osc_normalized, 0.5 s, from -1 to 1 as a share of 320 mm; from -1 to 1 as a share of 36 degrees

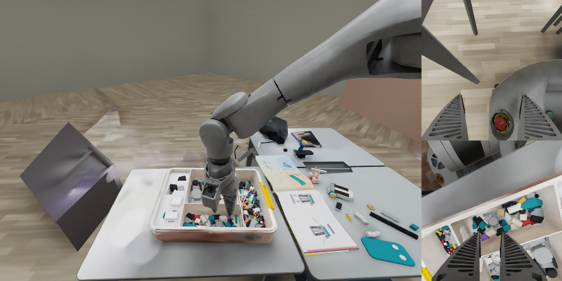R 429 -11 81, 8 -7 -99, 36 93 -4, 43. L 204 265 -207, 35 0 -94, 0 -100 0, 119. Base. Camera 43 24 590, 86 1 -50, 2 -100 0

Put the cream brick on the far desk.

[0.015, -0.006, -0.098, 0.000, 0.005, -0.005, 0.26, 0.000, 0.000, 0.000, 0.000, 0.000, 0.000, -0.98, 0.000, 0.000, 0.000]
